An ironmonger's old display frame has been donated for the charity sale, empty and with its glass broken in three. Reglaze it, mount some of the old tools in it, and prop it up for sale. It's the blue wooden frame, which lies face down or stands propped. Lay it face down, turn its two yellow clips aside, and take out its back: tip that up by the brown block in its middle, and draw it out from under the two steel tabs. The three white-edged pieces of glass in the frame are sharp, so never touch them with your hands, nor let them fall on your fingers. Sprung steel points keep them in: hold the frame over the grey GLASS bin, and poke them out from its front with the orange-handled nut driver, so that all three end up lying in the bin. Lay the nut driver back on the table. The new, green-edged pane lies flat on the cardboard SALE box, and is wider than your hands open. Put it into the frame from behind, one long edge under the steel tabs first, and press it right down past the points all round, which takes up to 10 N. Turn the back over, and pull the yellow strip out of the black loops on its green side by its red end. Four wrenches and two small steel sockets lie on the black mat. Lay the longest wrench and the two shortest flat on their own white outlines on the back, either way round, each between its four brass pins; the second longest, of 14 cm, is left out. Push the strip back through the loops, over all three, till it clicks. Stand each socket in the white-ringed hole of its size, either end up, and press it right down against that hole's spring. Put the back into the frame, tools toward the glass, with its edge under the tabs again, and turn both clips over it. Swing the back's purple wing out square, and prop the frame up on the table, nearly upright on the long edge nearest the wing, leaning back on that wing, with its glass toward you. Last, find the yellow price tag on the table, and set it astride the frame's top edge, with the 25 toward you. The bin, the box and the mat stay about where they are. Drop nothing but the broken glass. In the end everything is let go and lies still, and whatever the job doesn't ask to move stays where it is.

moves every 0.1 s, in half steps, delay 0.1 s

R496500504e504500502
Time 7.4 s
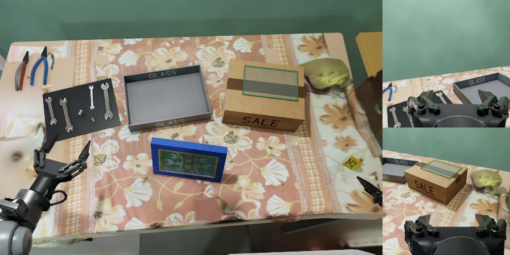C567 R617682303466558574590498543090e621650159 L425682322523526594597500477089e413690169

R485498513502494502500e515502514
R463496527501488506500e531502529
R446492543501482510500e548502547
R428490553501478512500e560502562
R412490560501474512500e567500579
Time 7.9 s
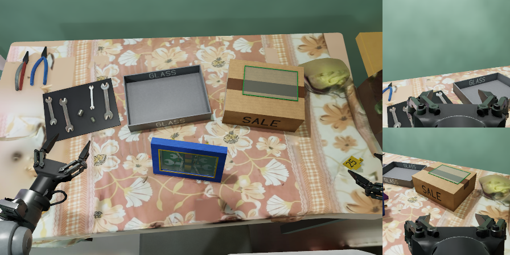C567 R609681309457555571586502551090e627650165 L425682322523526594597500477089e413690169

R395488562501468512500e571496593
R381486561499464512500e573490612
R370486558497462512500e572482626
R360486553495460512500e565476639
R353488544493460509500e556468650
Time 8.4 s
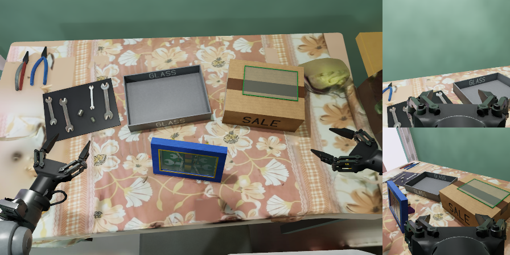C567 R582678323433549555568512572090e643648190 L425682322523526594597500477089e413690169

R350492535491460505500e545458659
R349496523490458501500e530446666
R352500514488458499500e514438668
R357506506488462495500e498432667
R364518497487464491500e480428659
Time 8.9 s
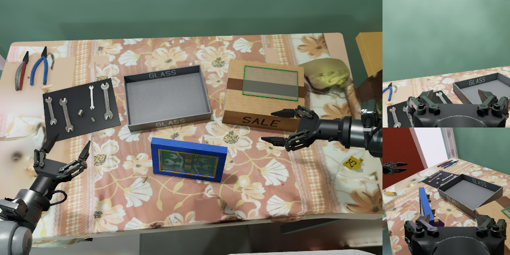C567 R547676329417550526541522589090e651636227 L425682322523526594597500477089e413690169

R375522488487466487500e465418651
R389520487490470483500e450414640
R401526484490472483500e439416627
R413530483492476481500e431418612
R427534483492480479500e426422595
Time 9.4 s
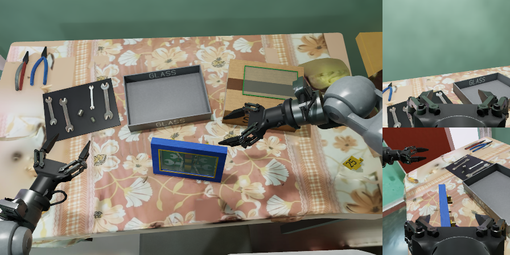C567 R519682326420560499521529593090e641618260 L425682322523526594597500477089e413690169

R437532484494482479500e426430581
R451532487496486481500e429438567
R461528490498488484500e435446552
R473524491499490486500e444456539
R480516496499494490500e457468526
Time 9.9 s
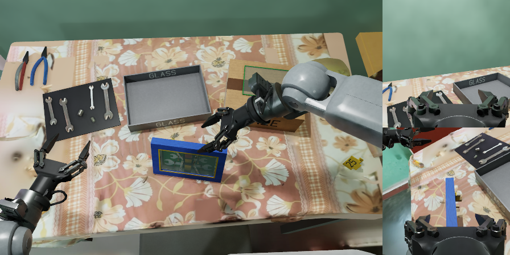C567 R506689323430571487514531594090e626603277 L425682322523526594597500477089e413690169

R488510499501496494500e474482516
R496504502e489492507
hold
hold
hold
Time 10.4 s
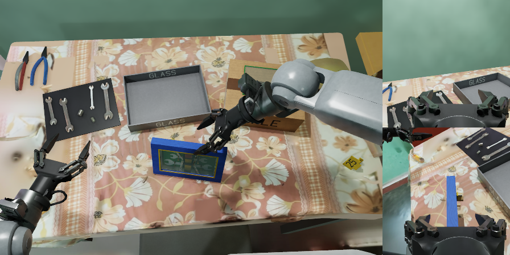C567 R504691322433573485512531594090e621600280 L425682322523526594597500477089e413690169

hold
R490512497500500500460
R482520494500502500460
R481524490498500500468
R483518490498498500487e475482514
R484514494e473478511
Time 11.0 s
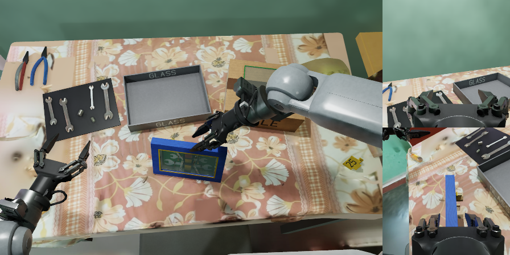C567 R502694322433573485513531594050e619600282 L425682322523526594597500477089e413690169

R492514495
R494510495
R492508495
R492510495e485490505
R492510495e485488505
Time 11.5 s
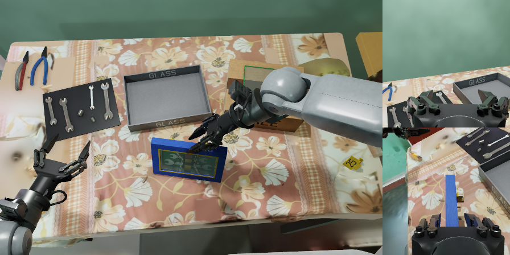C567 R499697321433573485513530594049e616598284 L425682322523526594597500477089e413690169

R496510496
R496504498
R498502496
R498500498
hold
R498500498500502500460
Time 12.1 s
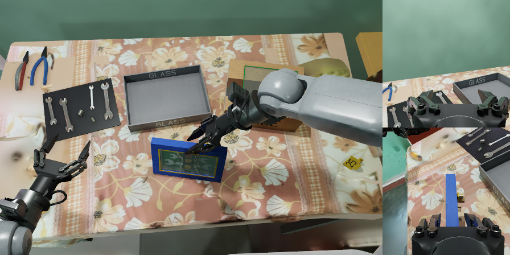C567 R499698321434573485513530594049e614596285 L425682322523526594597500477089e413690169

R498500498500502500460
R500500496498500500462
R500500498498500500477
R500500500500500500477
R500500500500500500477
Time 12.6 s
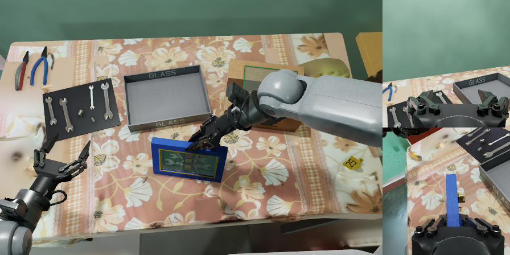C567 R499698321434573485513530594024e614596285 L425682322523526594597500477089e413690169

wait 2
R500486500
R500472498
R495470485514498499490
R489474473526498501490
R485480464532494501490
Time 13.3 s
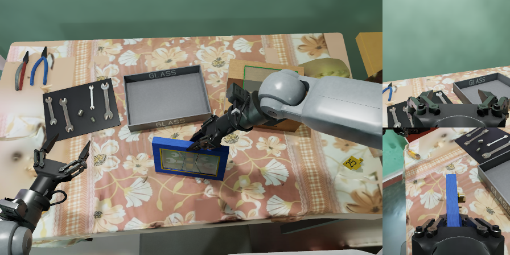C567 R499696320436576490514524596024e615594282 L425682322523526594597500477089e413690169

R485482468532492499490e513474467
R486486477532492499490e507474475
R486488479532490499490
R488492479532490499490
R490490481534490501490
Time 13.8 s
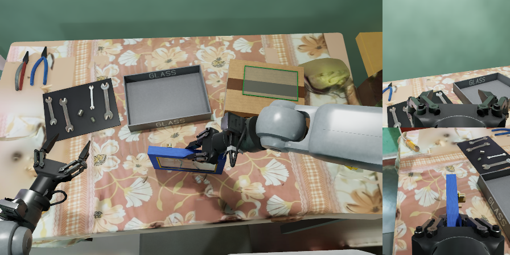C567 R497695314438578509507495600024e618589276 L425682322523526594597500477089e413690169

R492494483534488501490
R493496485532488501490
R495500487532488503490
R495502489532488503490
R499508490532490503490
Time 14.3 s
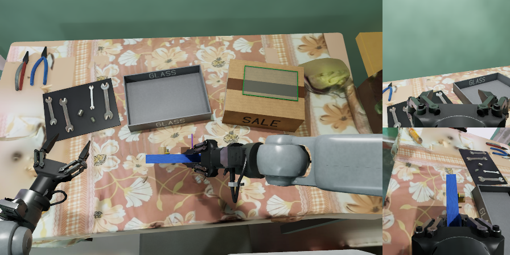C567 R496695311436573525497465594024e619589274 L425682322523526594597500477089e413690169

R499510490532488505490
R503514488530488505490
R505518492530490505490
R507520493529490507490
R507522493529488507490
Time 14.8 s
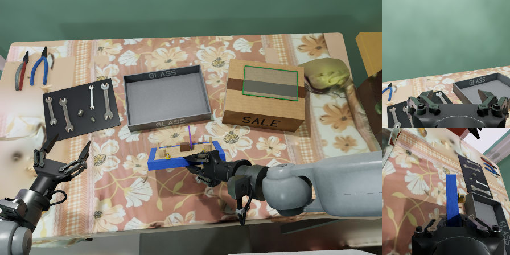C567 R497699310431561538489439578024e620593276 L425682322523526594597500477089e413690169

R511526493529490507490
R510528497529492507490
R513534495529492507490
R512536497529492509490
R512540497529492509490
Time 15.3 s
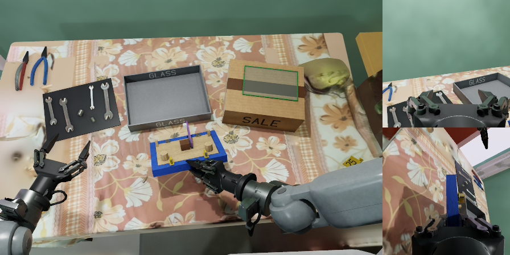C567 R499705309423544547487418556024e620604284 L425682322523526594597500477089e413690169

R514542497529492507490
R513540495529494509490
R509540495529494509490
R505526494516496506490
R501522492514500505490
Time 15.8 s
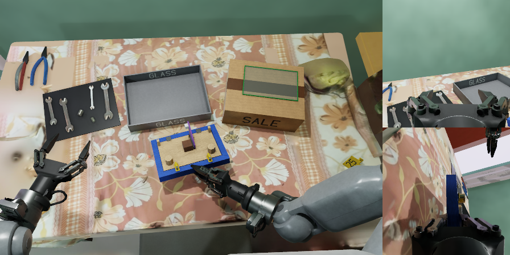C567 R503714308418527551490406533024e617622292 L425682322523526594597500477089e413690169

R497510492519500508490
R495516489517498508490
R495510491513498507490
R494504497508500505490
R492500499
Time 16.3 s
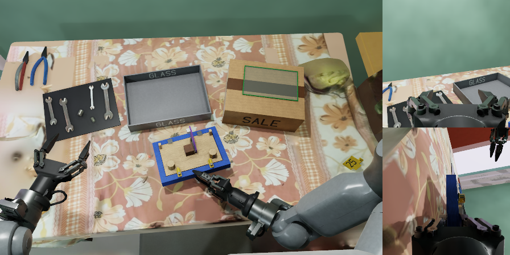C567 R504720307417518553493403522024e615634294 L425682322523526594597500477089e413690169

R494498501
R496500502
R496502502
R496504504
R496504502
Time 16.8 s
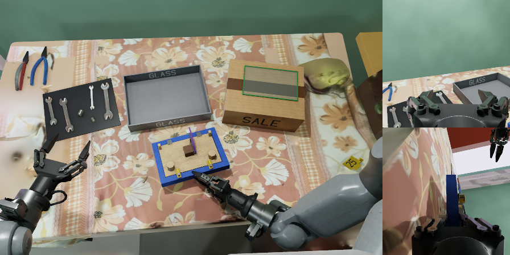C567 R503721307417516554494402521024e615637295 L425682322523526594597500477089e413690169

hold
hold
hold
hold
R498506500497498488520
R498512498494498477520
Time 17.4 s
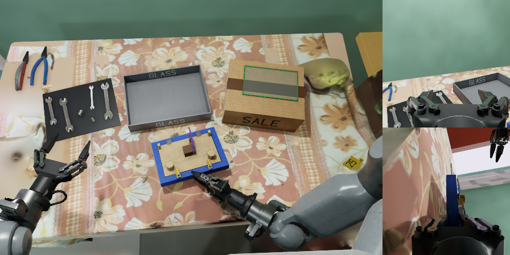C567 R503722307417518553493402521025e614636295 L425682322523526594597500477089e413690169

R498508498495498471516
R494500497495496473500
R492498497495494473500
R492498497497494472500
R496496496496496476500
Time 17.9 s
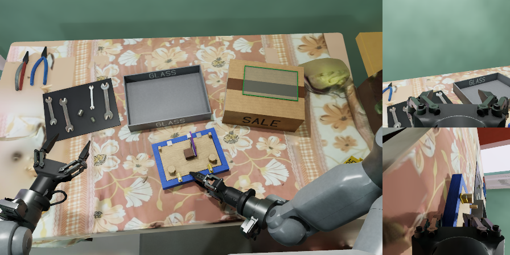C567 R503727306424542549467409527042e609623297 L425682322523526594597500477089e413690169

R499498492496496480500
R505496486497498486500e471460505
R512496483499498494500e480472504
R516496479498498496500
R520500480
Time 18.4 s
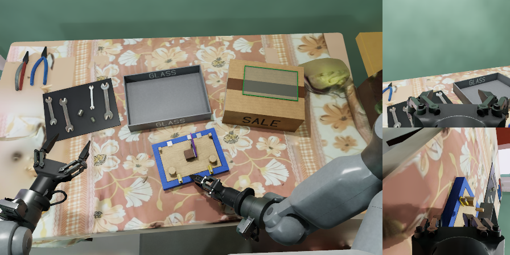C567 R504727303429553547455415529042e604612298 L425682322523526594597500477089e413690169

R527474489
R536450498
R542434506
R541432508e518402439
R517416530e507390426
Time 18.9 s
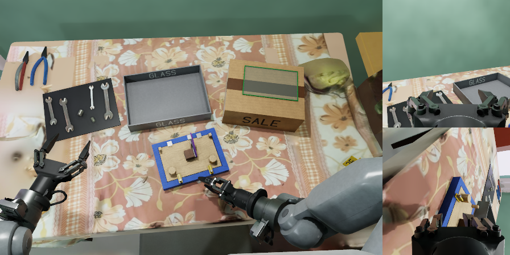C567 R511718300430555545454416530042e607599291 L425682322523526594597500477089e413690169

R493400550
R488428539
R492466517506500501500
R498496500
hold
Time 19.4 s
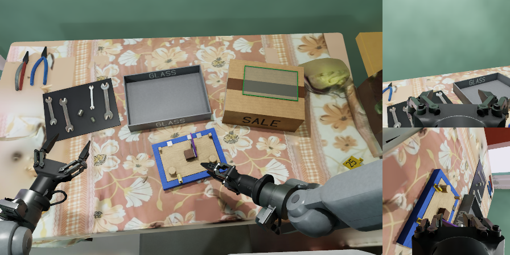C567 R512705306430555546454416530042e607582279 L425682322523526594597500477089e413690169

hold
hold
R500502502507486495460
R500504502513472489460
R505510509517466486469
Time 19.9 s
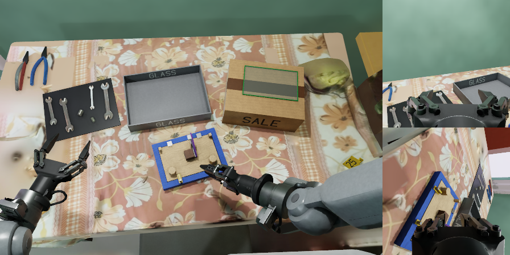C567 R511705306428555543451416524022e606580279 L425682322523526594597500477089e413690169

R505510509516466485489
R505510509516468485500e482484496
R505508511517468486500e488488495
R501506510517468488500
R501508508515466487500
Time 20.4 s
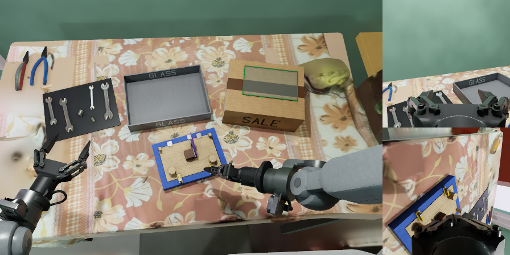C567 R511707306424559528438422495000e599576279 L425682322523526594597500477089e413690169

R501508506516466485500
R503508508517468486500e484492500
R501508506517466486500e492496499
R499506508515466487500
R499506510515466487500
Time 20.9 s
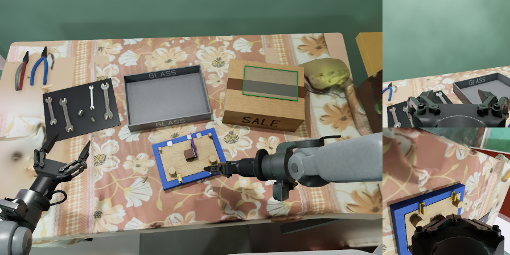C567 R512710307425565513435432465000e593573279 L425682322523526594597500477089e413690169

R499506508515466487500e488496503
R500508504515466487500e496500502
R499506508517468490500
R499508506515468487500
R498508504516466485500
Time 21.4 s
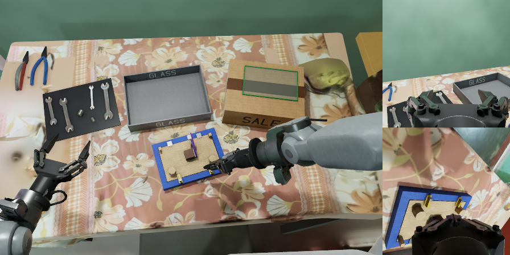C567 R512712308431572501443446438000e588572280 L425682322523526594597500477089e413690169

R498508504516464485500e496502504
R500508504515464487500e508506503
R495502510515468491500
R499506506515468487500
R500508504516466485500e489500505
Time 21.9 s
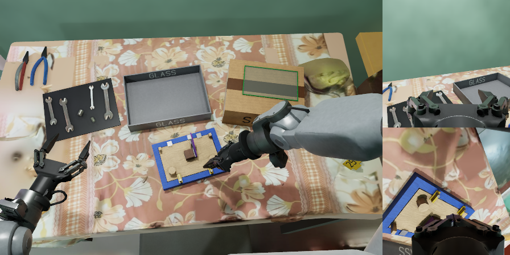C567 R513714309441580492461462416000e584571281 L425682322523526594597500477089e413690169

R498506504515464487500e502504504
R493504507515468489500
R497506506515468487500
R500508504515466487500e495504506
R499506506515464487500e507510507
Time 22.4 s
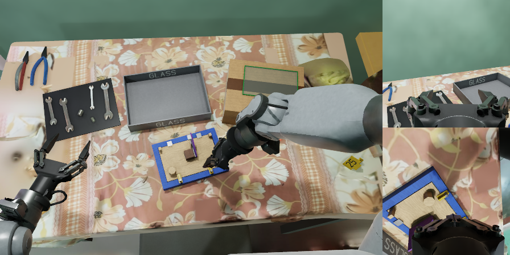C567 R513716310455588487485478404000e578571282 L425682322523526594597500477089e413690169

R495504506515466489500
R496506504515468489500
R498508502515466487500e493506507
R499506506516466485500e505510511
R491504505515466489500
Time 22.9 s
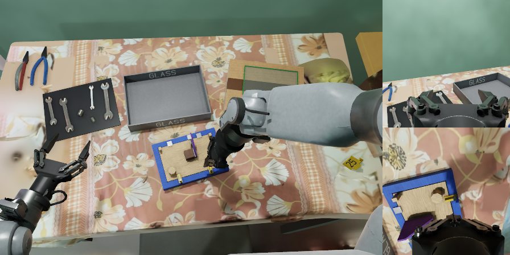C567 R514718311470595488514492401000e576572283 L425682322523526594597500477089e413690169

R496506504515466489500
R498506500509480493500e495504506
R498500500502494496500e512508505
hold
hold
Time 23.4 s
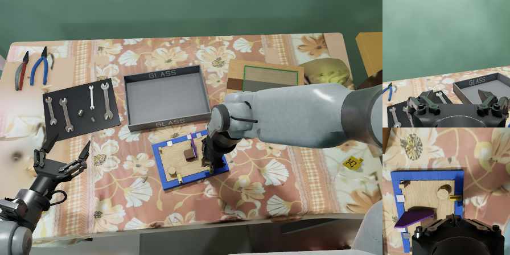C567 R513719312477597491531498405000e575573285 L425682322523526594597500477089e413690169

hold
R504500502
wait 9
R504520498
R506536497
R505536494e531538529
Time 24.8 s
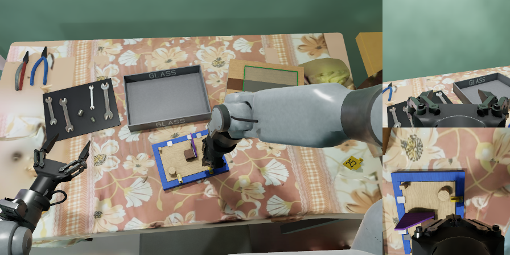C567 R514721313477597491531499405000e576574286 L425682322523526594597500477089e413690169

R503526494e540538526
R498510498
R506504503
R511500507e532514501
R517500508e538516502
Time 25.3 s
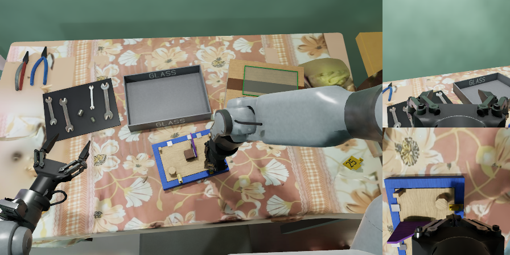C567 R516725313478597491531498405000e581580290 L425682322523526594597500477089e413690169

R515498508
R522498506
R524500496
R525498488
R517498486
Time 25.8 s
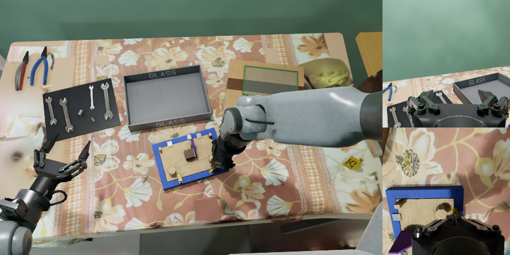C567 R521725313478597491531498405000e588581289 L425682322523526594597500477089e413690169

R509498487e521502494
R501500492e514504497
R497500492
R485500507
R472500521
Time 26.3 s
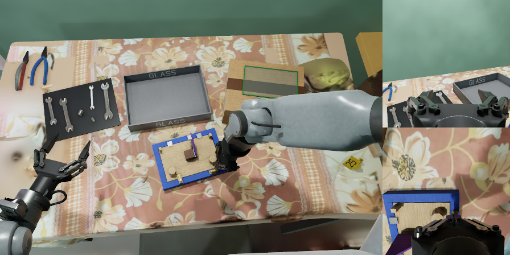C567 R523725312478597491531498405000e590581288 L425682322523526594597500477089e413690169

R449496507
R433492483
R442492474
R442498476
R434502475e476520522
